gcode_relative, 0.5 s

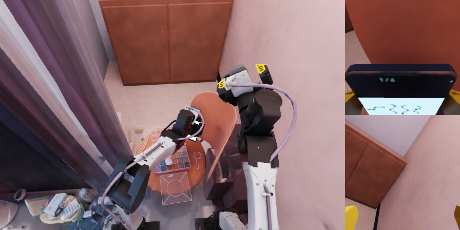R 331 -218 549, 99 -7 15, -15 -81 57, 93. L 426 -106 205, 75 -45 -48, -52 -85 -1, 75. Camera -111 17 894, 65 -3 -76, -6 -100 -2

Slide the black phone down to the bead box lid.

T1 G91 G1 X0.3 Y-0.1 Z-0.2 A-0.2 B0.0 C-0.3 S93.7
T2 G91 G1 X-3.5 Y-5.2 Z-16.1 A0.7 B0.7 C-0.7 S34.2
